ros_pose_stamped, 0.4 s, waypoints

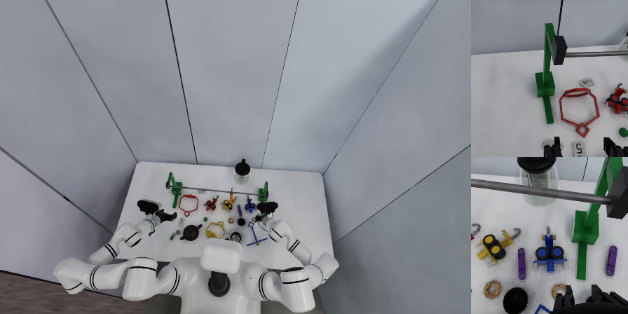R 381 -184 94, 50 11 -86, 17 -98 -2, 29. L 338 296 166, 59 -17 -79, -20 -98 7, 58. Camera -103 -35 1409, 54 1 -84, 6 -100 3
right_pose: {position: {x: 0.3807, y: -0.1844, z: 0.0935}, orientation: {x: -0.960, y: -0.081, z: -0.266, w: 0.032}}
right_gripper: {position: 0.0292}
left_pose: {position: {x: 0.3379, y: 0.2958, z: 0.1660}, orientation: {x: 0.943, y: -0.082, z: 0.316, w: 0.064}}
left_gripper: {position: 0.0584}

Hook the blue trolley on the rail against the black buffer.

right_pose: {position: {x: 0.4086, y: -0.1352, z: 0.0546}, orientation: {x: -0.960, y: -0.098, z: -0.260, w: 0.026}}
right_gripper: {position: 0.0283}
left_pose: {position: {x: 0.3380, y: 0.2956, z: 0.1662}, orientation: {x: 0.943, y: -0.082, z: 0.316, w: 0.064}}
